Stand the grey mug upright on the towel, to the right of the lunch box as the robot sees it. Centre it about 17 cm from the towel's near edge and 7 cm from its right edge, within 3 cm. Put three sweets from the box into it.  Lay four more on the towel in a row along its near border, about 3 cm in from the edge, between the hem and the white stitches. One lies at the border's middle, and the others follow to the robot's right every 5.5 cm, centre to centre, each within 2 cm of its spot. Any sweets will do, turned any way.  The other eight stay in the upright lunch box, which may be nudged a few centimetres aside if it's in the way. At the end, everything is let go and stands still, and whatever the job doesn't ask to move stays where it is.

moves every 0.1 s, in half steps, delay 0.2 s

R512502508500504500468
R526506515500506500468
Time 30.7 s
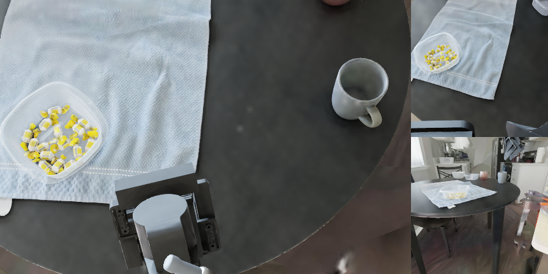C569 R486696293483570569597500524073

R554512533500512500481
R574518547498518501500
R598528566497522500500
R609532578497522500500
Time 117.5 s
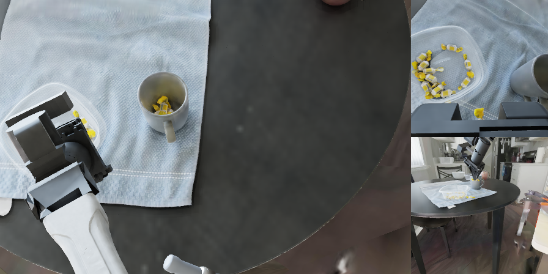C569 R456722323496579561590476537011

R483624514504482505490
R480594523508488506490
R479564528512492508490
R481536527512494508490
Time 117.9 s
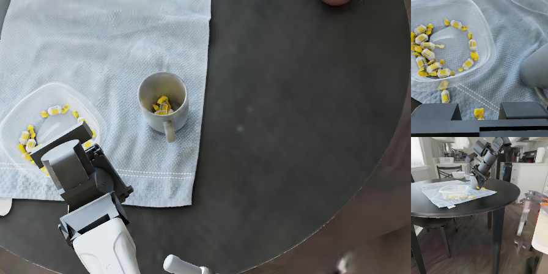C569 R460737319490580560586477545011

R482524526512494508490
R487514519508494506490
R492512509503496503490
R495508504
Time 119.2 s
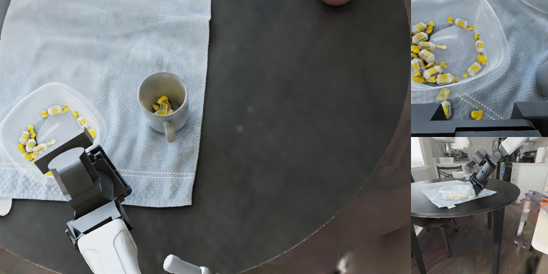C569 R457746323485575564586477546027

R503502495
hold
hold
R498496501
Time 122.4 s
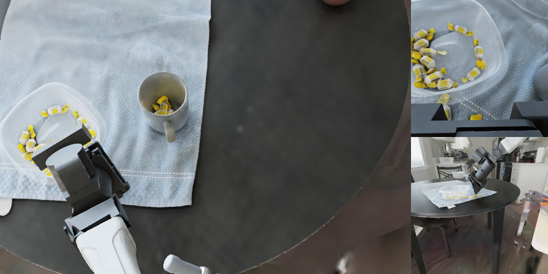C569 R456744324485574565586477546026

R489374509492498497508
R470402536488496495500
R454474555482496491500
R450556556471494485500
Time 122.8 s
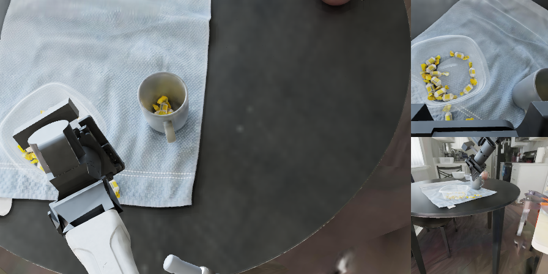C569 R454718328483571568586477545043

R468612530462494480500
R478618511462494480500
R492584488471496485500
R497544484484496490500
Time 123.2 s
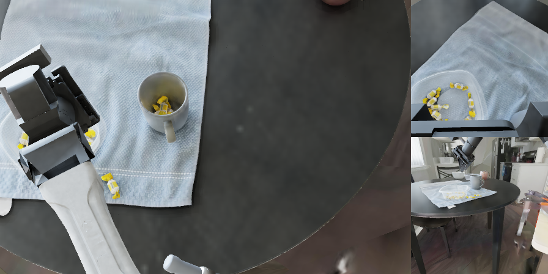C569 R445713342482572567586478546042

R498524486490496495500
R495520491493498495500
R494518492495498497500
R495518494495498497500
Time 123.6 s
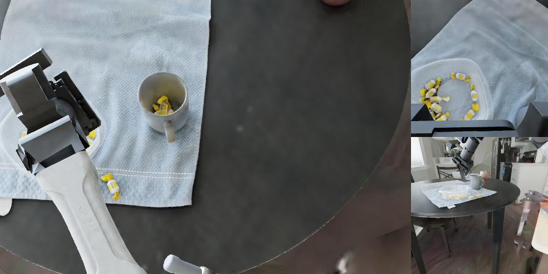C569 R445719341485578561585479549042

R495524494495498497500
R496524495495498497500
R499522498
R502516499
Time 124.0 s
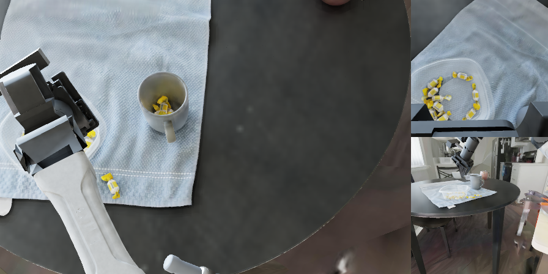C569 R445719341484578560584479549042

R501506502
hold
hold
R493506511502506499483
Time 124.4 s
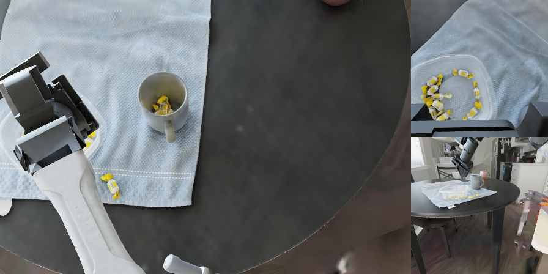C569 R445721340485580559584479550042

R487516522503512500483
R474538540507524502495
R471560549508536503505
R482586547505534503500
R500602540502526499500
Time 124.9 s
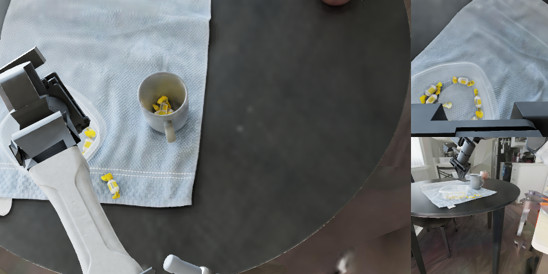C569 R441724345486578562586479546027

R515592530499518498500
R515570530502514499500
R512542529507512502500
R512524529508510503500
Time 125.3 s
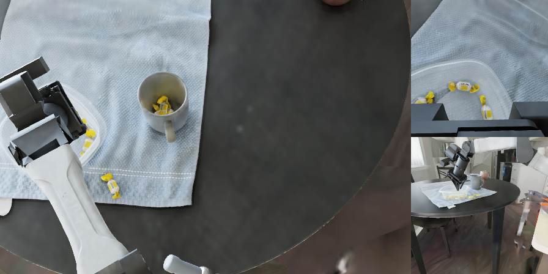C569 R438742348493580560589478540026

R509508526510510505500
R510506521507510502500
R512510514504508502500
R512510511503508500500
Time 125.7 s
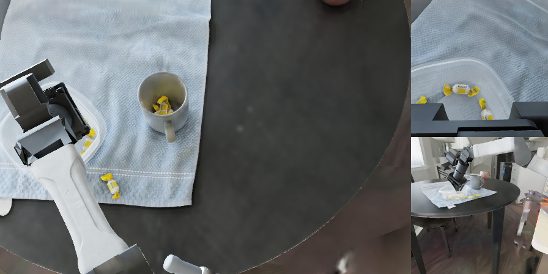C569 R439745350493579561590478539026

R512510511503508500500
R512510508503508500500
R512510508503508500500
R511510504
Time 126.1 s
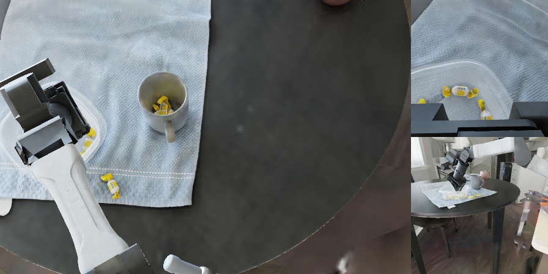C569 R439745351493578562590478538026

R509510498
R508508494
R509508489493500498500
R509508489493500498500
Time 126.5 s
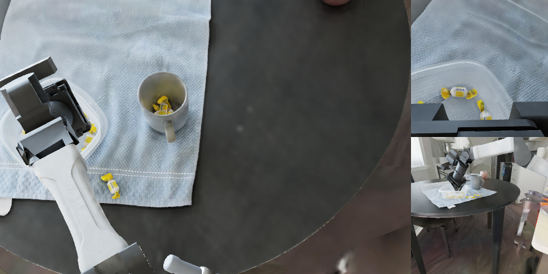C569 R439745353494576565591477534026

R500508487493500498500
R490508485
R479506484497498500500
R468504488
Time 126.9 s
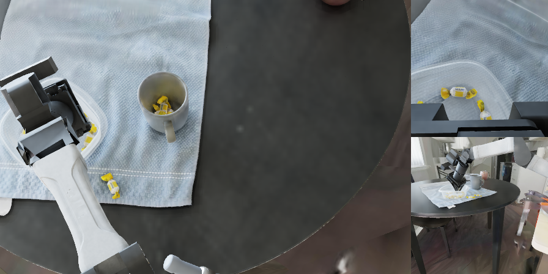C569 R439746353495576564591478534026

R471504491
R474504491
R474504491
R474504491
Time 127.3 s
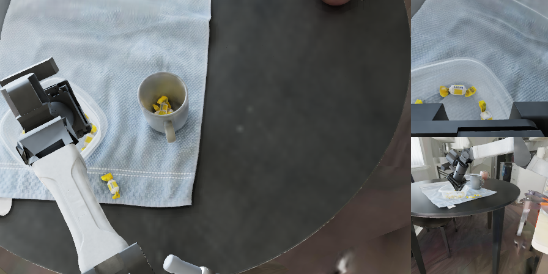C569 R439746352496577564592478533026

R472498492
R471492496
R479462484
R490432469
R500414463
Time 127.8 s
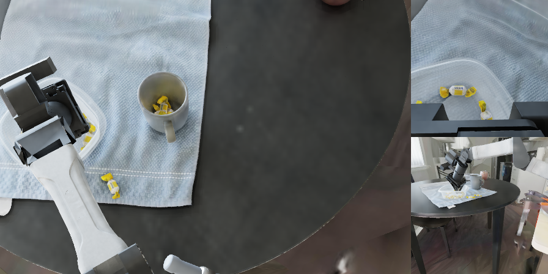C569 R439746352496577564592477532026

R501392467
R495394485509498508500
R489406496512498508500
R486424502512496508500
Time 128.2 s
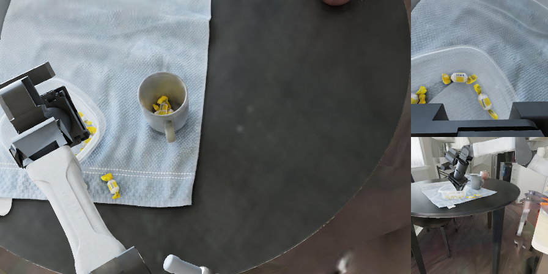C569 R440743347498580560591476534026

R486440502511496507500
R486442502510496505500
R484438503511496507500
R484436506512496508500
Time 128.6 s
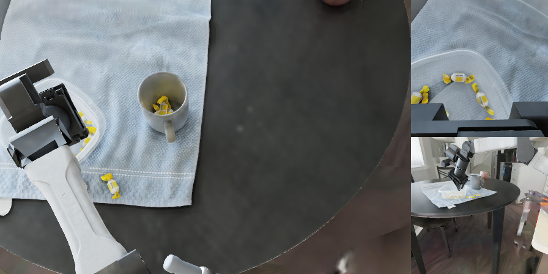C569 R440741346498580560591477534026

R485440507512496508500
R488458508510498505500
R494488508
R498516504
